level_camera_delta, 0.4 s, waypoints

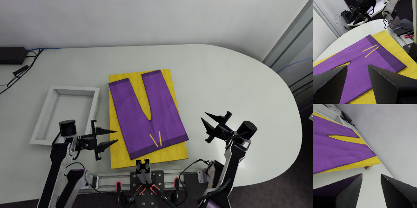R 230 804 357, -60 23 76, 50 -63 59, 31. L -173 793 257, 89 33 31, 12 50 -86, 36. Camera 1004, 1 89 46, 100 -1 0

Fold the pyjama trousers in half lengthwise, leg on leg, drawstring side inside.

R531470497454520502501 L554498553477459488501
